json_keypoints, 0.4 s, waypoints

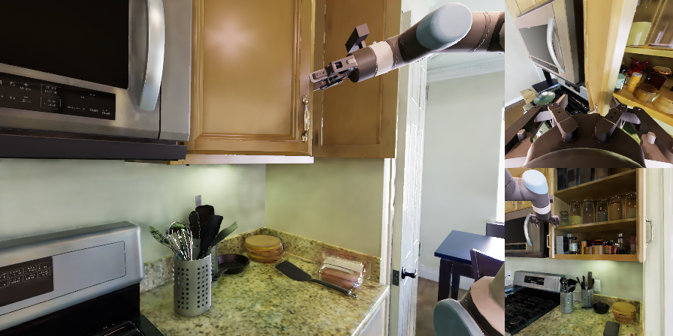R 469 9 688, 74 58 -34, 61 -79 0, 85. Camera 135 583 494, 68 -73 -4, -73 -68 2
{"arm": {"points": [379.5, -60.1, 729.0, 436.6, 50.7, 688.6, 500.8, -32.3, 688.2]}}

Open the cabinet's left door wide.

{"arm": {"points": [352.0, -29.3, 728.0, 411.1, 80.4, 687.6, 473.8, -3.7, 687.2]}}
